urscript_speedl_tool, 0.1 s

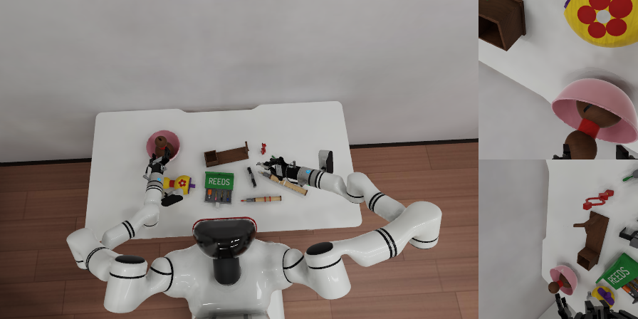R 105 1047 302, -77 53 37, 18 73 -66, 11. L -330 1170 391, -8 48 87, -86 40 -30, 61. Camera 1300, 0 95 30, 100 0 0

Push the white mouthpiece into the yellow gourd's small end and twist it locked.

speedl(in_tool([0.000, 0.000, 0.000, 0.00, 0.00, 0.00]), a=5) # right
rq_move(255) # right
speedl(in_tool([0.001, -0.001, -0.004, -0.02, 0.01, -1.81]), a=5) # left
rq_move(2) # left
